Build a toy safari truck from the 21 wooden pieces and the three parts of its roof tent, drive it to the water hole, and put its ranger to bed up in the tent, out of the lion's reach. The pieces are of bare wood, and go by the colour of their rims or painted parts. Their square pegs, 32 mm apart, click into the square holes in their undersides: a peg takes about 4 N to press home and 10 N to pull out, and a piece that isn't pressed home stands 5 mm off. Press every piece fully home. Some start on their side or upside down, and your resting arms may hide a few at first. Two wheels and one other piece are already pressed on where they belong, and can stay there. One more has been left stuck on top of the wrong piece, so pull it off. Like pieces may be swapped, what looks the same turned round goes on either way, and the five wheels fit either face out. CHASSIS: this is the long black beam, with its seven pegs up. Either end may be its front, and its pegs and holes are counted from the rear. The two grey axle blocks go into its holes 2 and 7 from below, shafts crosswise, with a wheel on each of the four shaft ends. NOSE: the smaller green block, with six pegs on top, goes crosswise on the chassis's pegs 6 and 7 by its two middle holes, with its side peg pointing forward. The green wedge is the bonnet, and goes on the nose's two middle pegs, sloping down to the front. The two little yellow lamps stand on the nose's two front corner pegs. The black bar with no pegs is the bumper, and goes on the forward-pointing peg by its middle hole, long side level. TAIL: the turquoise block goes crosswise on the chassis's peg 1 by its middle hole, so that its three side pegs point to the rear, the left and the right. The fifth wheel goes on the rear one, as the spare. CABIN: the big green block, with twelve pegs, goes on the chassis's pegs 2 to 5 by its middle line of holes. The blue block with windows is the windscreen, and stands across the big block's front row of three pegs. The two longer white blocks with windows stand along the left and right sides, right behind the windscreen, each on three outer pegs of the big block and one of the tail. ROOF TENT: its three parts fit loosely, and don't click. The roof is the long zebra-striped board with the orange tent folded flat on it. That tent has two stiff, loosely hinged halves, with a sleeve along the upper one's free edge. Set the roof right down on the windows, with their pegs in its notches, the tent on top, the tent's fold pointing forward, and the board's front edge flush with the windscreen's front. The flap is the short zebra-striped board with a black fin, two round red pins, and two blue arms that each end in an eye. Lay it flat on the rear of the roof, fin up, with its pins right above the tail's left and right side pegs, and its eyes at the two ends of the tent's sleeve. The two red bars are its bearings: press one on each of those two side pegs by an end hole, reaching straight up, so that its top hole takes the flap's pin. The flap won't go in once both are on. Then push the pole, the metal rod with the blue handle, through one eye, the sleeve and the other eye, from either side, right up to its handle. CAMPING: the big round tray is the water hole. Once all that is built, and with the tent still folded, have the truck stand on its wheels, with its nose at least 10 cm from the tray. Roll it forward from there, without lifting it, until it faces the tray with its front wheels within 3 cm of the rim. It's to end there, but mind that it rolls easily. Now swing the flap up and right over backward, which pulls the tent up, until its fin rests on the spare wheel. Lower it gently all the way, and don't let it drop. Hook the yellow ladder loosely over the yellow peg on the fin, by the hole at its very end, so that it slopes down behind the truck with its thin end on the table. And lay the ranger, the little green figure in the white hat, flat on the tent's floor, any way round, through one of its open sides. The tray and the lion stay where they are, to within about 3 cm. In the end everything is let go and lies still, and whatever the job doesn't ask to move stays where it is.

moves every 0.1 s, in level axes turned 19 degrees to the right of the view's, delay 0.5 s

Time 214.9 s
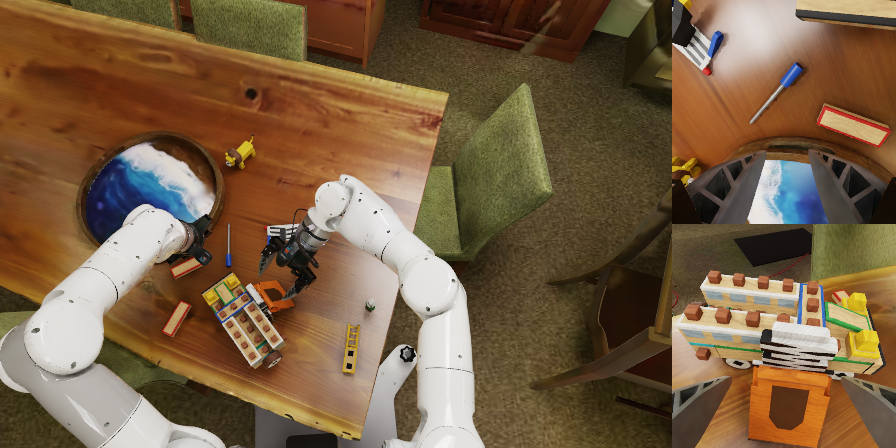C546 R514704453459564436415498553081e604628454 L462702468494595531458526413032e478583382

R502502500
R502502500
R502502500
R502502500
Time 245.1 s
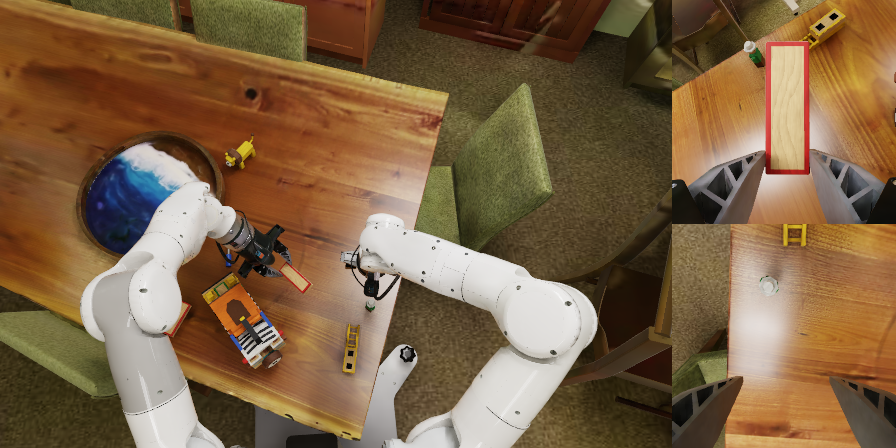C546 R566692477489598518405495468048e639579442 L528702464562578495470518406031e495590405

R475513487509471498500 Le489506495
R487516496504485499500
R494516499501496499500e487503503
R497509502e490499500
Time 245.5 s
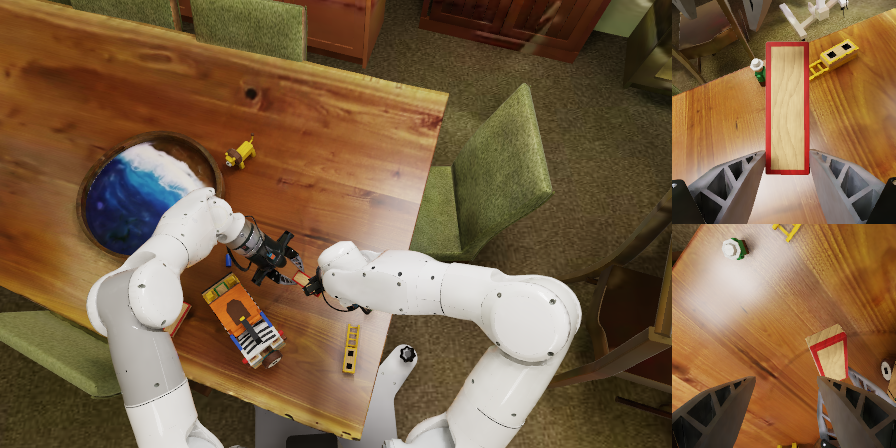C546 R545686463476594525448509415045e633577441 L531703465565576495472518406031e492596407

R500503501
hold
hold
hold
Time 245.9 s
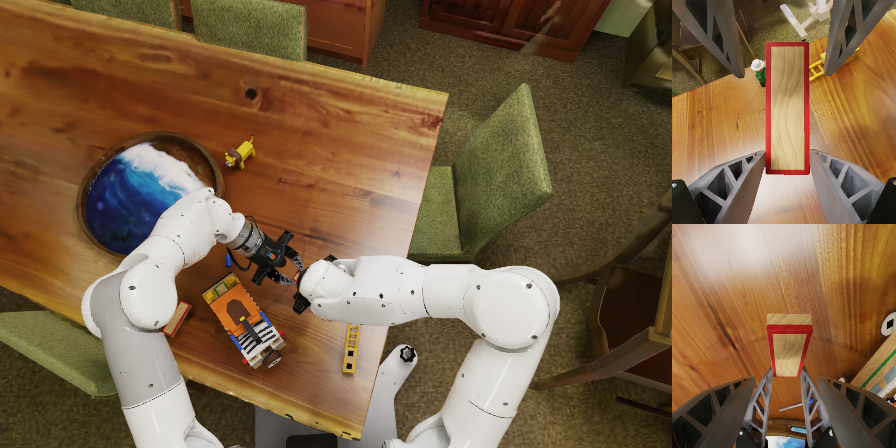C546 R538691461471592526471517406045e628579443 L531702465565576495472518406031e490596406

hold
hold
R497506502501501501500
R495511503
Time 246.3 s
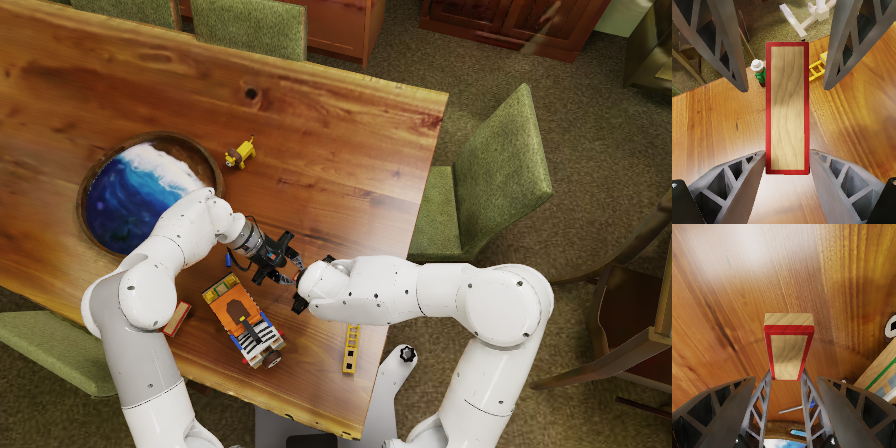C546 R538692461471592526472518406045e626579443 L531702465565576495472518406031e490597406

R495518504
R494520506
R496518505
R497513503
R498507502501501500473
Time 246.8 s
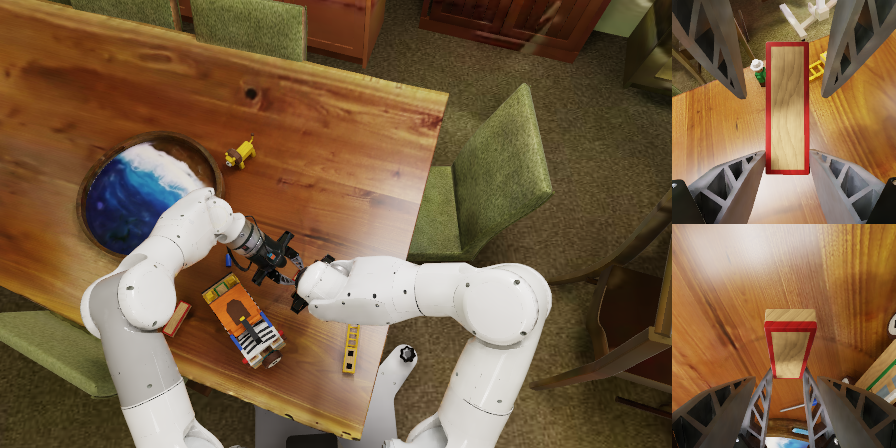C546 R536695462470592527471518406045e623581445 L531702465565576495472518406031e490597406

R500503500501501500473
R501501499500500500486
R501500500500500500488
R501500500500500500488
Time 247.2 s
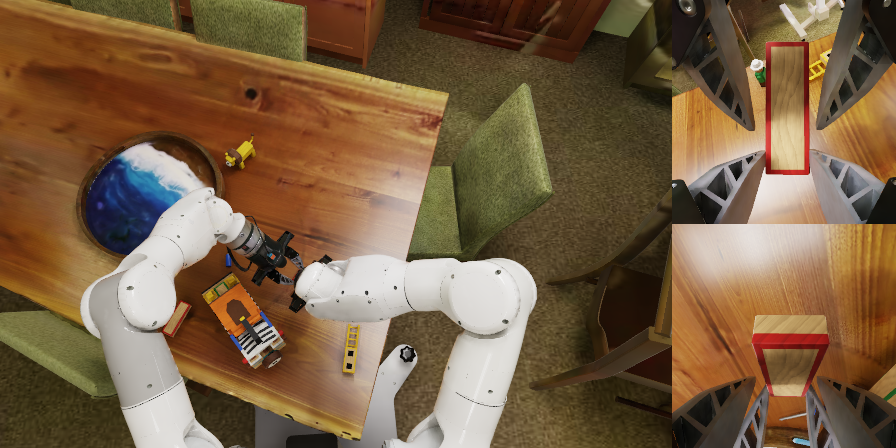C546 R534701464471592528470519406039e620583446 L531702465565576495472518406030e490597406

R501500500500500500488
hold
hold
hold
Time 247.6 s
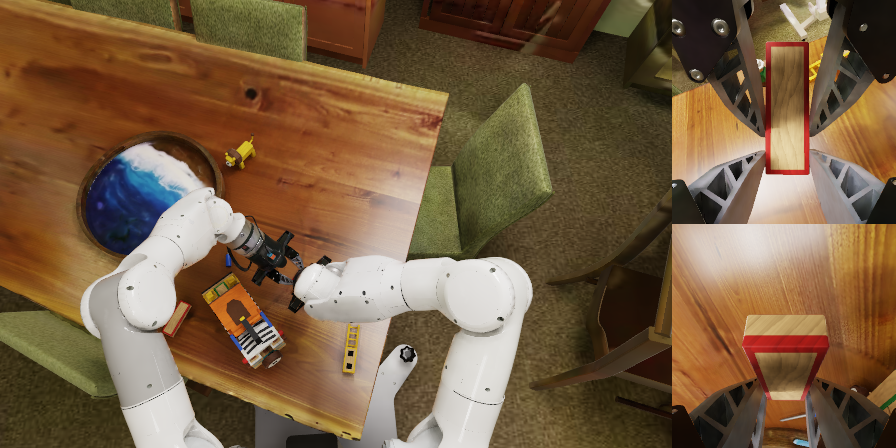C546 R534701463470591528470519406031e619584447 L531702465565576495472518406031e490597406

hold
L499500500500500500515
L499500500500500500515
L500500501500500500510
L500500501
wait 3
L495493501
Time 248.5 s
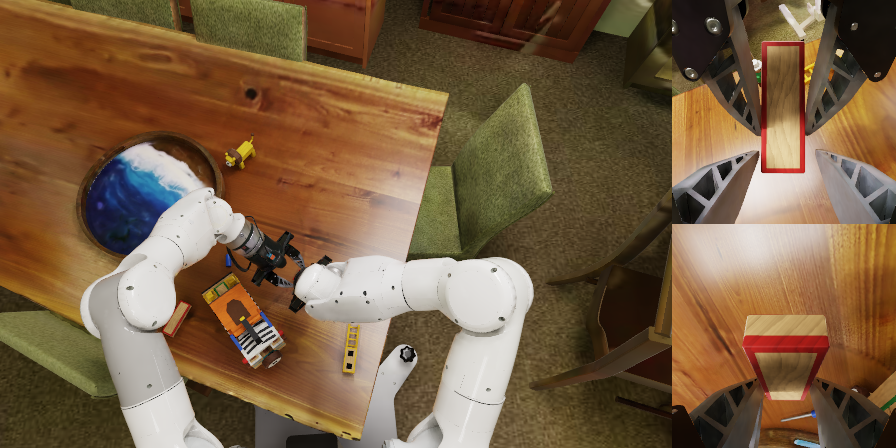C546 R535701464471591528470519407031e620584447 L531703464565576494472517406044e490597405

L490487502
L482473503498497502506
L478461501495494504506
L468456492486484510500e494473479
L460457481478475516500e500469478
L455473471477471518500
L450492464476468520500
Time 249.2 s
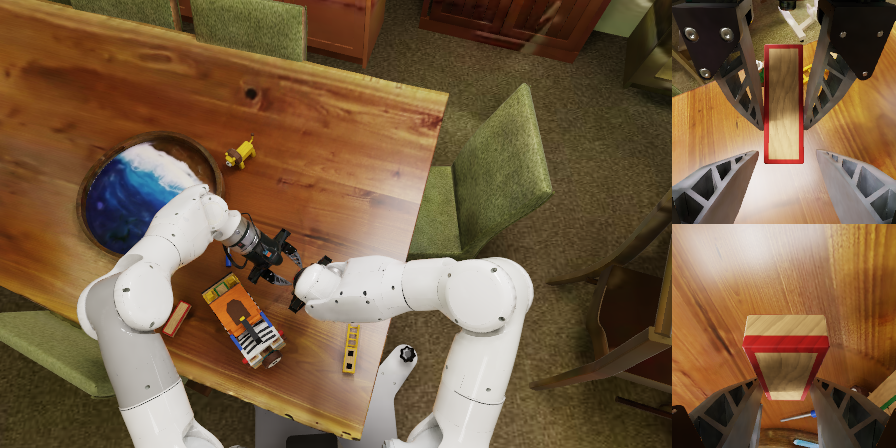C546 R534701463470591528470519406031e620584447 L525695464564577494474514404047e489592402

L448511456477467521500
L448518458481468521500
L450526457483468520500
L451530458486469520500
